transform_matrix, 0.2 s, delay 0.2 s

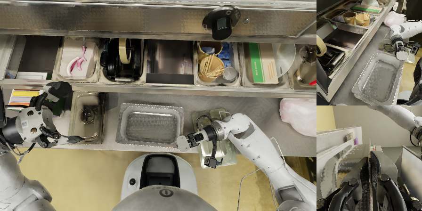R 246 -55 138, -39 92 1, 2 0 100, 3. L 315 211 414, 39 -92 -5, -92 -39 0, 120. Camera 239 24 762, 26 1 -97, 3 -100 0
right matrix: -0.923 0.019 -0.385 0.246 -0.385 0.002 0.923 -0.055 0.018 1.000 0.005 0.138; gripper: 0.003
left matrix: 0.018 -0.922 0.386 0.315 -0.045 -0.386 -0.921 0.211 0.999 -0.001 -0.049 0.414; gripper: 0.120

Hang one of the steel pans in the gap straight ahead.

right matrix: -0.925 0.001 -0.381 0.249 -0.381 -0.002 0.925 -0.058 0.000 1.000 0.002 0.150; gripper: 0.000
left matrix: 0.017 -0.922 0.386 0.315 -0.046 -0.387 -0.921 0.211 0.999 -0.002 -0.049 0.414
